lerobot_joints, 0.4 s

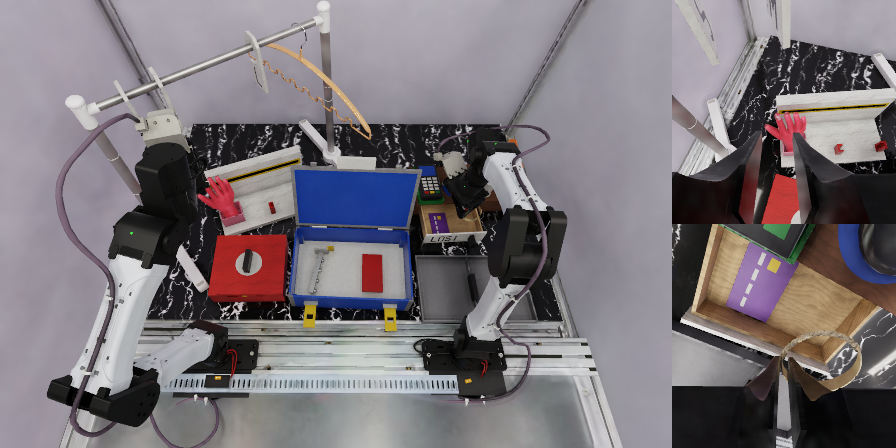R joints -4 107 89 -63 -6 -35, 357 -328 107, 17 8 -98, 52 -85 2, 5. L joints -17 57 78 -38 -33 -8, 294 315 381, 92 30 -25, 30 -95 -3, 24. Camera -171 12 947, 50 0 -86, 0 -100 0
{"right_j1.pos": -4.0, "right_j2.pos": 106.6, "right_j3.pos": 88.9, "right_j4.pos": -62.8, "right_j5.pos": -6.2, "right_j6.pos": -35.0, "right_grip.pos": 6, "left_j1.pos": -16.5, "left_j2.pos": 57.4, "left_j3.pos": 77.9, "left_j4.pos": -38.3, "left_j5.pos": -32.7, "left_j6.pos": -7.7, "left_grip.pos": 28}

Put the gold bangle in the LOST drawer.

{"right_j1.pos": -3.5, "right_j2.pos": 108.8, "right_j3.pos": 87.5, "right_j4.pos": -60.5, "right_j5.pos": -6.2, "right_j6.pos": -36.1, "right_grip.pos": 0, "left_j1.pos": -16.5, "left_j2.pos": 57.4, "left_j3.pos": 77.9, "left_j4.pos": -38.3, "left_j5.pos": -32.7, "left_j6.pos": -7.7, "left_grip.pos": 28}
